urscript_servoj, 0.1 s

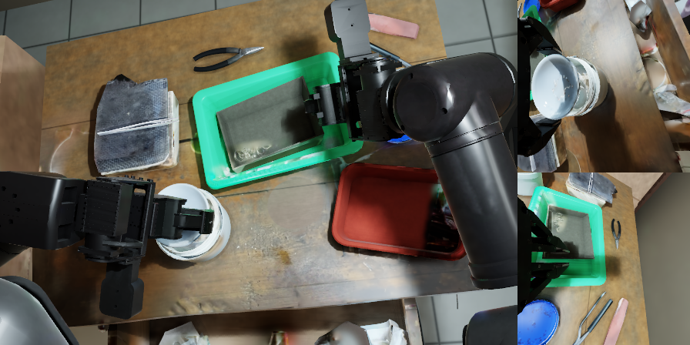R joints -15 -24 10 -97 -69 75 -24, 490 -162 78, 43 39 -82, 19 -92 -34, 16. L joints -37 40 -65 -112 -60 -43 -78, 340 73 82, 26 -9 -96, 29 96 -1, 100. Camera 119 -219 848, 33 20 -92, -7 -97 -23
servoj([-0.2641, -0.4239, 0.1719, -1.6994, -1.2106, 1.3080, -0.4175]) # right
rq_move(217) # right
servoj([-0.6414, 0.6898, -1.1420, -1.9570, -1.0386, -0.7477, -1.3693]) # left
rq_move(17) # left

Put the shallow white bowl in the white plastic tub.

rq_move(218) # right
servoj([-0.6347, 0.6852, -1.1486, -1.9449, -1.0539, -0.7501, -1.3545]) # left
rq_move(104) # left
